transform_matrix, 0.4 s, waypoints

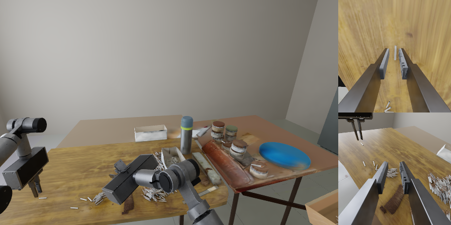R 613 200 172, 61 65 -46, 78 -59 21, 19. L 651 548 38, 0 1 -100, 100 10 1, 16. Base. Camera 128 1 588, 94 0 -34, 0 -100 1
right matrix: 0.131 0.781 0.611 0.613 0.490 -0.587 0.645 0.200 0.862 0.215 -0.459 0.172; gripper: 0.019
left matrix: -0.096 0.995 0.004 0.651 0.995 0.096 0.010 0.548 0.009 0.005 -1.000 0.038; gripper: 0.016
base: 0.000 0.000 0.000

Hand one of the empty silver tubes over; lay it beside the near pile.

right matrix: 0.131 0.780 0.612 0.614 0.492 -0.587 0.643 0.198 0.860 0.217 -0.461 0.169
left matrix: -0.063 0.998 -0.003 0.654 0.998 0.063 0.003 0.545 0.003 -0.003 -1.000 0.012; gripper: 0.015
